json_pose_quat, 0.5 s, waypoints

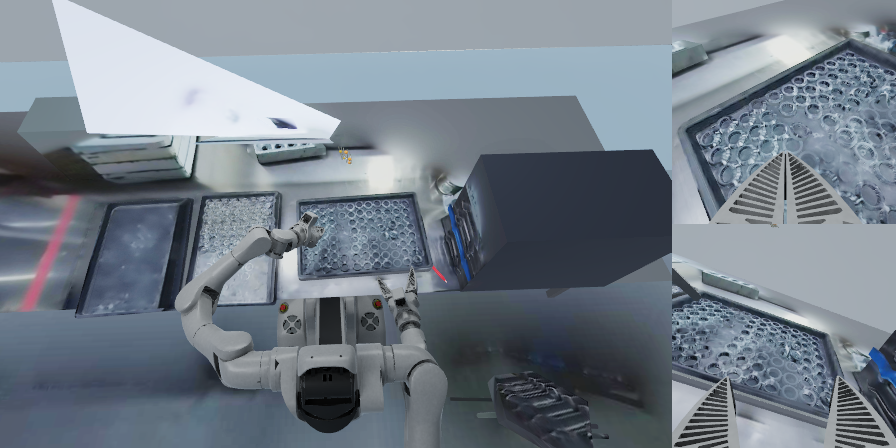R 350 -256 160, 91 1 -42, 15 -94 31, 119. L 573 14 125, 53 -41 -75, -61 -79 0, 0. Camera -119 -18 1401, 49 -2 -87, -5 -100 0
{"right": {"position": [0.350, -0.256, 0.160], "rotation": [0.088, 0.828, 0.150, 0.533], "gripper": 0.119}, "left": {"position": [0.573, 0.014, 0.125], "rotation": [0.115, 0.884, -0.302, 0.338], "gripper": 0.000}}

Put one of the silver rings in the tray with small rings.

{"left": {"position": [0.581, -0.013, 0.117], "rotation": [0.103, 0.896, -0.265, 0.340], "gripper": 0.015}}
